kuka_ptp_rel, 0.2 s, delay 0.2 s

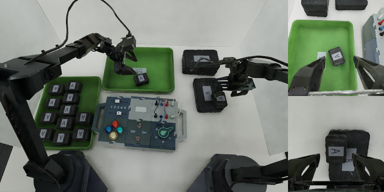R joints -6 7 35 -3 47 -5, 317 -328 106, -1 0 -100, -3 100 0, 66. L joints -12 30 2 -49 59 105, 447 63 139, 0 -66 -75, -100 0 0, 66. Camera -3 0 746, 44 3 -90, 1 -100 -2

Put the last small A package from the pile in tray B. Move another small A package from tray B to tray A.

R: PTP_REL {A1 -0.04, A2 0.68, A3 0.76, A4 -0.07, A5 -1.50, A6 0.06}
R: GRIP(66.6)
L: PTP_REL {A1 -3.72, A2 0.87, A3 -2.44, A4 10.50, A5 -1.79, A6 -13.98}
L: GRIP(66.6)
